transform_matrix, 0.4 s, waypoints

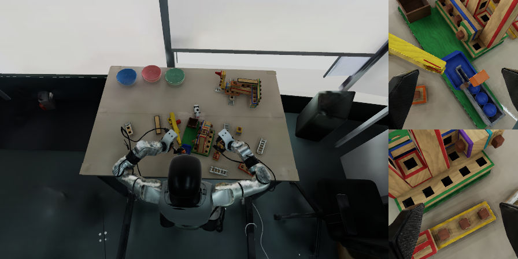R 327 -152 82, 50 51 -70, 71 -70 -1, 74. L 283 68 132, 48 -58 -66, -71 -70 10, 81. Camera -180 -18 1139, 48 0 -88, 4 -100 2
right matrix: 0.494 0.711 0.500 0.327 0.494 -0.703 0.511 -0.152 0.715 -0.005 -0.699 0.082; gripper: 0.074
left matrix: 0.515 -0.711 0.479 0.283 -0.419 -0.696 -0.583 0.068 0.748 0.100 -0.656 0.132; gripper: 0.081

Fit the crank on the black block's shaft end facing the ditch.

right matrix: 0.494 0.711 0.501 0.327 0.494 -0.704 0.510 -0.152 0.715 -0.005 -0.699 0.082; gripper: 0.076
left matrix: 0.676 -0.619 0.399 0.324 -0.522 -0.785 -0.333 0.130 0.520 0.017 -0.854 0.072; gripper: 0.082
